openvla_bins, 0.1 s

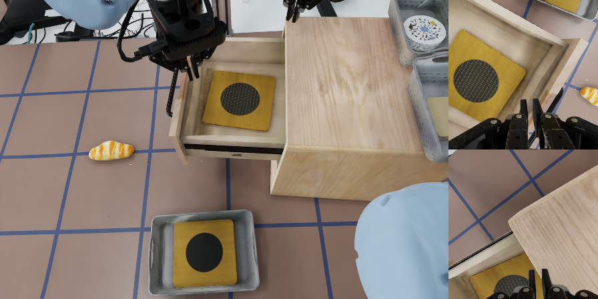R 140 -275 582, 5 42 90, 84 47 -27, 10. L -60 -144 534, 5 42 91, -92 37 -12, 10. Camera 807, -5 -42 -91

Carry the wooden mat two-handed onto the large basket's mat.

124 128 129 128 126 124 30 130 129 128 128 130 132 30
